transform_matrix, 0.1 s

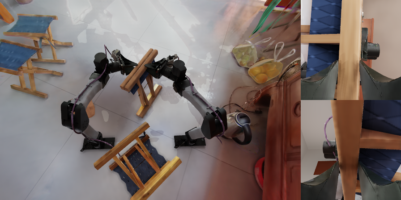R 356 -29 365, 62 79 -3, -2 -3 -100, 32. L 370 40 357, 35 -94 -4, 3 -3 100, 34. Camera -182 -21 990, 46 -3 -89, -3 -100 1
right matrix: 0.786 -0.022 0.618 0.356 -0.618 -0.027 0.785 -0.029 0.000 -0.999 -0.035 0.365; gripper: 0.032
left matrix: 0.936 0.030 0.350 0.370 0.351 -0.031 -0.936 0.040 -0.018 0.999 -0.040 0.357; gripper: 0.034

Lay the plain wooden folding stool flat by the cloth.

right matrix: 0.794 -0.029 0.607 0.359 -0.607 -0.008 0.795 -0.020 -0.019 -1.000 -0.024 0.371; gripper: 0.025
left matrix: 0.940 0.025 0.340 0.357 0.340 -0.005 -0.940 0.036 -0.021 1.000 -0.013 0.375; gripper: 0.029
